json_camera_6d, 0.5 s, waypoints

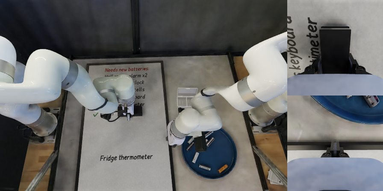R 124 206 957, -14 44 89, 4 90 -44, 0. L -70 78 1013, 1 43 90, 4 90 -43, 44. Camera 979, -1 -43 -90
{"right": {"position": [0.124, 0.206, 0.957], "rotation": [0.990, 0.026, 0.140, 0.039, 0.898, -0.438], "gripper": 0.000}, "left": {"position": [-0.070, 0.078, 1.013], "rotation": [0.999, -0.039, 0.004, 0.037, 0.902, -0.429], "gripper": 0.044}}

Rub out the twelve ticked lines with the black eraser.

{"right": {"position": [0.124, 0.206, 0.957], "rotation": [0.990, 0.024, 0.137, 0.038, 0.900, -0.435], "gripper": 0.000}, "left": {"position": [-0.190, 0.084, 1.011], "rotation": [0.999, -0.041, 0.010, 0.041, 0.901, -0.432], "gripper": 0.040}}
